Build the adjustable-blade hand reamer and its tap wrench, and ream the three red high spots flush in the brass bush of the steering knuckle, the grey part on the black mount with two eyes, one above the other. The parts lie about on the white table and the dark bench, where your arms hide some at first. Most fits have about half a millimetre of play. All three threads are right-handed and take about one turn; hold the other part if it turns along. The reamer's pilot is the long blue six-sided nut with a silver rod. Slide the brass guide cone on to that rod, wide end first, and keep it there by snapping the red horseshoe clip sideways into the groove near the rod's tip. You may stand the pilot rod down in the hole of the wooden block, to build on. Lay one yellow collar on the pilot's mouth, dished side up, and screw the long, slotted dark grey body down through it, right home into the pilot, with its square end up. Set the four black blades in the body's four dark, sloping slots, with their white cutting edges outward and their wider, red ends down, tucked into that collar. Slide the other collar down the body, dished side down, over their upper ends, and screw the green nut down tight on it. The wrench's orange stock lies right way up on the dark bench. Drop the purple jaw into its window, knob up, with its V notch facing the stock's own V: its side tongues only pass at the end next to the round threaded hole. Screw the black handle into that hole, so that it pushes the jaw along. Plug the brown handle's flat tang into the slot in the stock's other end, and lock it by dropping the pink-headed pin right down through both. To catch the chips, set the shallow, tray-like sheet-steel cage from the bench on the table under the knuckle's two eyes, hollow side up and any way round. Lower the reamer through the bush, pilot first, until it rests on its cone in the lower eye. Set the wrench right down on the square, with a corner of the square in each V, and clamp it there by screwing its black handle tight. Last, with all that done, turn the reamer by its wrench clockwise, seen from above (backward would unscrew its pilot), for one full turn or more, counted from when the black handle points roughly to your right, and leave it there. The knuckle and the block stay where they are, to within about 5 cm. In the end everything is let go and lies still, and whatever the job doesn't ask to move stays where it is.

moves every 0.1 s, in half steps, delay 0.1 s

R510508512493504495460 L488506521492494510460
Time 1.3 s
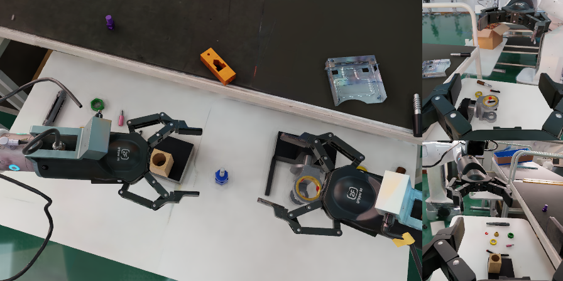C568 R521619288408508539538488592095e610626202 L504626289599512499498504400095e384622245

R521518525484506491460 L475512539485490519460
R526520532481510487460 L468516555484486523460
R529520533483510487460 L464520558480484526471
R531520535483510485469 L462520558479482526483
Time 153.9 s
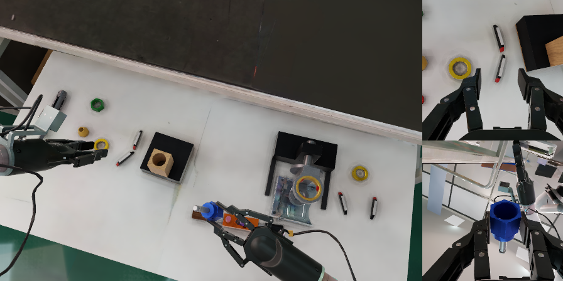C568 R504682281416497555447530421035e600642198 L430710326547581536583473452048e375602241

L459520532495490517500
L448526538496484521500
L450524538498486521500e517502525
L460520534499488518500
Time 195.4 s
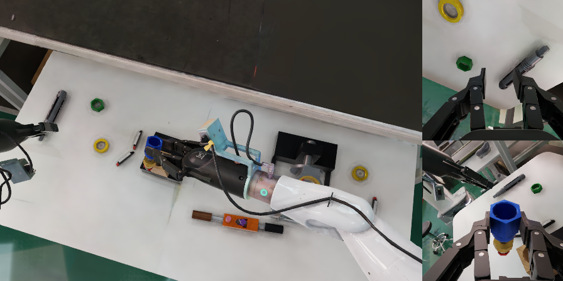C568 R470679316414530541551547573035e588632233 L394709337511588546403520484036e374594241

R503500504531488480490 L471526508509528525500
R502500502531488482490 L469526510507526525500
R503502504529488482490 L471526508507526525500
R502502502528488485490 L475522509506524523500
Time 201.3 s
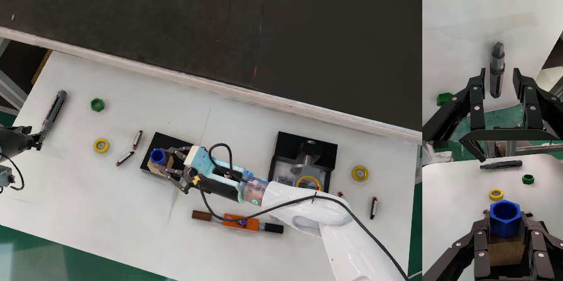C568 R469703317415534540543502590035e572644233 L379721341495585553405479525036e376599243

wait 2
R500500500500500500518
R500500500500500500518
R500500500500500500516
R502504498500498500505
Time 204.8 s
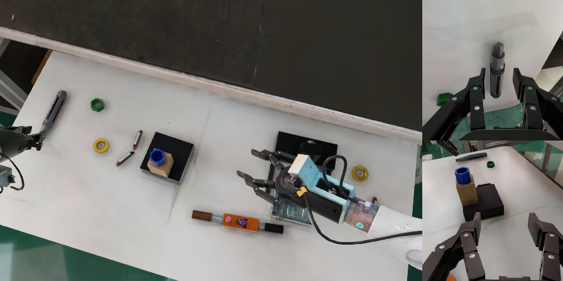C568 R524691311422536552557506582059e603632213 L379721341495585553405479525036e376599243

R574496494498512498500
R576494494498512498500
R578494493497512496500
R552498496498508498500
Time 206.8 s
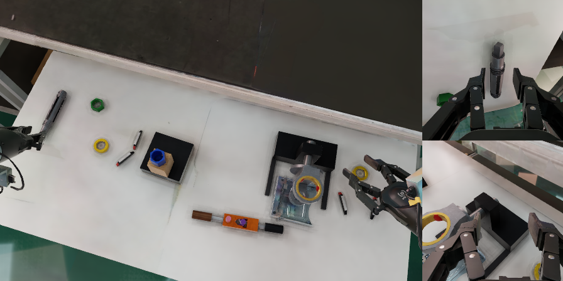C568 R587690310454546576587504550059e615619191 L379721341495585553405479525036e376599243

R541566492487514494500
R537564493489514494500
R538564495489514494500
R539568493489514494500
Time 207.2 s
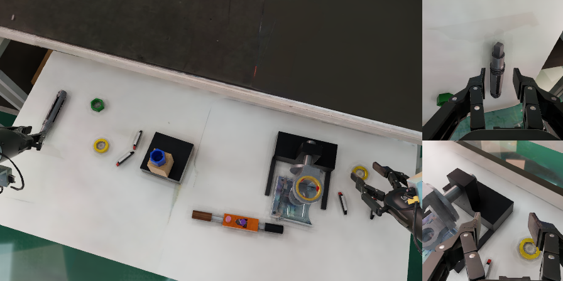C568 R596702309464554576592504540059e615620190 L379721341495585553405479525036e376599243

R526544497493508495500
R524542496493508495500
R526542497493510495500
R526542495493510495500
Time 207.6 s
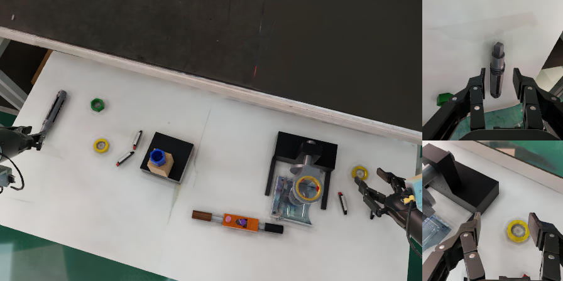C568 R603712309472559576594502533059e614622191 L379721341495585553405479525036e376599243

R517536495493508497500
R513530495495506497500
R506516497
R506514497498502498500
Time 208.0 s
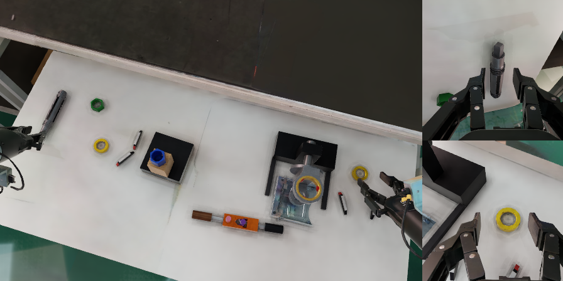C568 R607717309478562575596501527059e613624191 L379721341495585553405479525036e376599243

R507516497496502499500
R507518497495502497500
R510514500
R508514499498502498500
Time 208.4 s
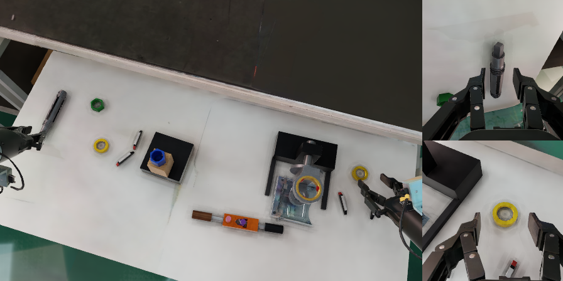C568 R608720309480564574597500526059e613624192 L379721341495585553405479525036e376599243

R508514499498504498500
R504510499
R499508496
R499506496
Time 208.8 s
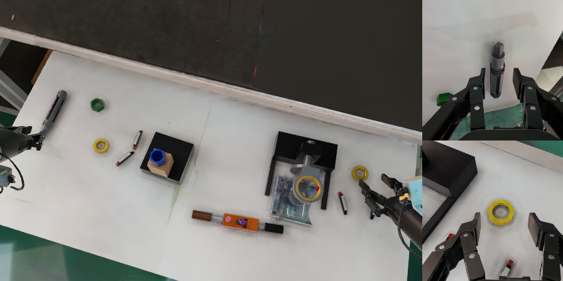C568 R610722309482564574597500524059e613625193 L379721341495585553405479525036e376599243

R501504496
R502504498
hold
hold
hold
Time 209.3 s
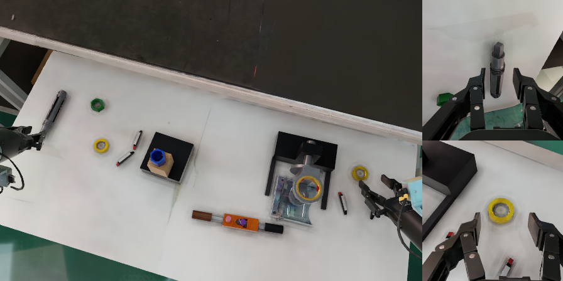C568 R610722309482565574597500524059e612625193 L379721341495585553405479525036e376599243

hold
R496510509 L499512506500502498500
R493518518500496500500 L498524513
R487520527500492500500 L497530515499498496500
R485516529500494502500 L499528514499500496500
R484510525502494502500 L498522511
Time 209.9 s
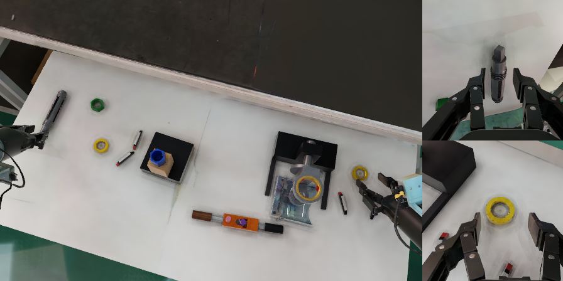C568 R609727311480565573596499527059e610628198 L379725344497585553406480527036e378601246

R487510519 L500518510
R491508518 L500514510
R491506516 L500512508
R493504516 L499512506
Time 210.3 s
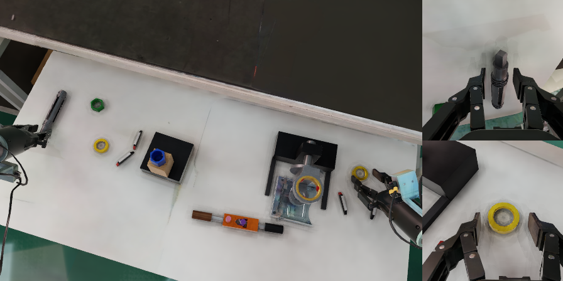C568 R608729314478565573596499529059e606632205 L379729346498585553405481526036e380604248

R495506515 L499512506
R497506515 L500510508
R494502511 L499508506
R495498507 L498504502
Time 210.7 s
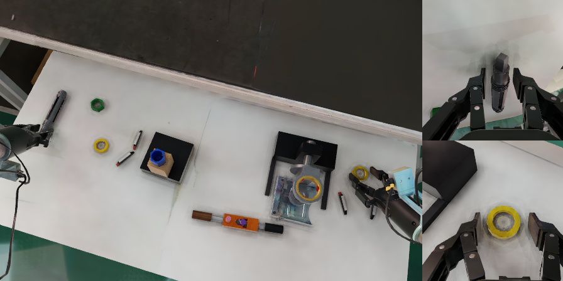C568 R607731316478565573596499529059e604633208 L379731347498585553405481526036e381606249

R499498504
R501498504
R500498502
hold
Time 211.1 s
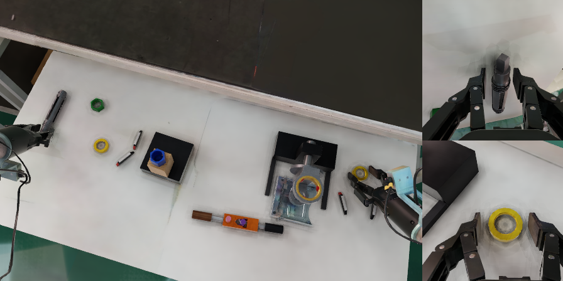C568 R606731317478565573596500529059e603633209 L379731347498585553405481526036e381607249

hold
hold
hold
R502498500500500500460 L500500500500500498464
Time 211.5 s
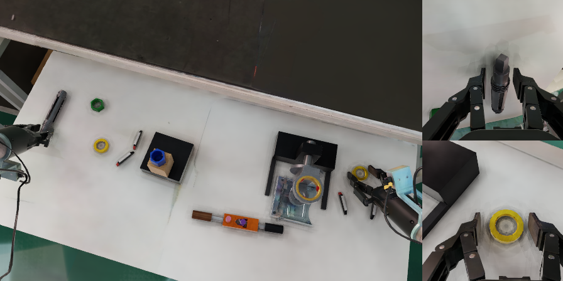C568 R606731317478565573596500529059e603633209 L379731347498585553405481526036e381607249

R502500500500500500460 L500500500500500498464
R500500500500500500460 L500500498500500498476
R498500502500500500460 L500502498500500500477
R498500500500500500460 L500502498500500500477
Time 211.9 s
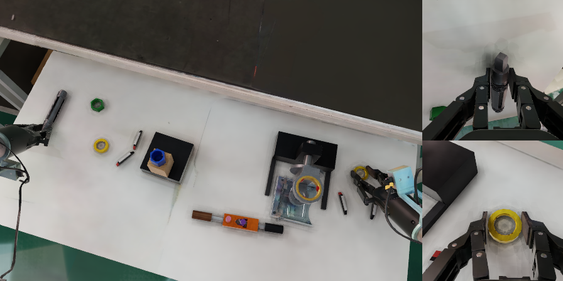C568 R607731317478565573596499529041e604633209 L379731348499585553405482526024e381607249

R500500500498500500460 L500500500500502502477
hold
hold
hold
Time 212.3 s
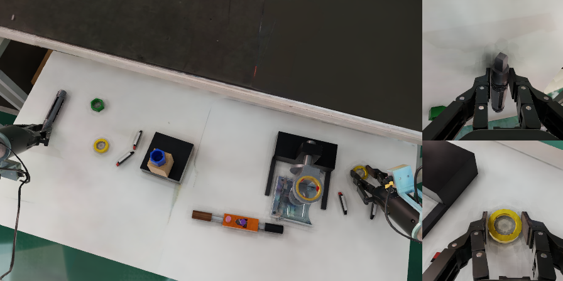C568 R607730317478565573596500529041e604633209 L379731348498585553405482526024e381607249

hold
hold
L502500500500500500514
L502500500500500500513
L500500500500500500511
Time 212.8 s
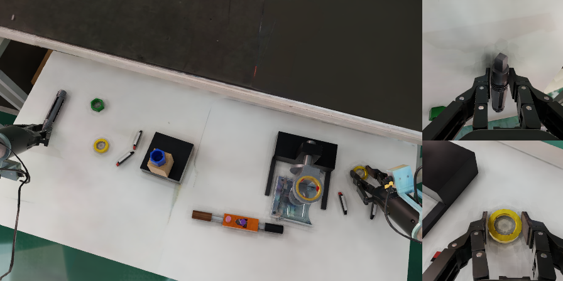C568 R607731317478565573596500529041e604633209 L379731347498585553405482526028e381607249

hold
hold
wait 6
L500486492
L501474484
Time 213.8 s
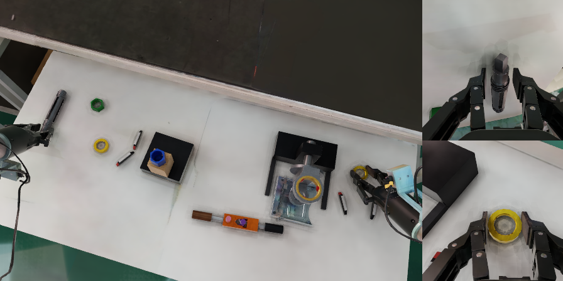C568 R607730317478565573596500529041e604633209 L379731347498585553405482526035e381606249

L499462476
L498458470501500504500
L498464476501500506500
L498472480500502508500
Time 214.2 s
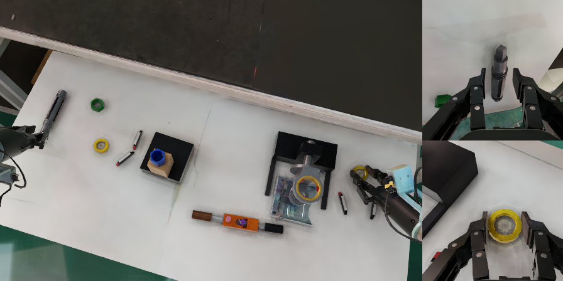C568 R607730317478565573596500529041e604633209 L379723343497584554405481524035e377600245

L500486488
L500496498
hold
hold
